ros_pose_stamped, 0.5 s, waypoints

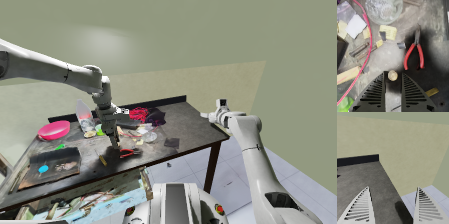R 515 -245 94, 91 -2 -42, -2 -100 1, 119. L 321 309 30, 10 1 -100, -98 -19 -10, 43. Base. Camera -239 23 527, 88 1 -48, 0 -100 -1
right_pose: {position: {x: 0.5152, y: -0.2446, z: 0.0936}, orientation: {x: 0.841, y: -0.003, z: 0.541, w: 0.009}}
right_gripper: {position: 0.1190}
left_pose: {position: {x: 0.3207, y: 0.3093, z: 0.0302}, orientation: {x: -0.771, y: 0.635, z: -0.033, w: 0.036}}
left_gripper: {position: 0.0427}
base: {forward: 0.0000, left: 0.0000, turn_left: 0.000}

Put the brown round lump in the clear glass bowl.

right_pose: {position: {x: 0.5152, y: -0.2446, z: 0.0937}, orientation: {x: 0.842, y: -0.003, z: 0.540, w: 0.009}}
left_pose: {position: {x: 0.3208, y: 0.3106, z: 0.0225}, orientation: {x: -0.771, y: 0.635, z: -0.033, w: 0.036}}
left_gripper: {position: 0.0444}
base: {forward: -0.0002, left: 0.0002, turn_left: 0.000}
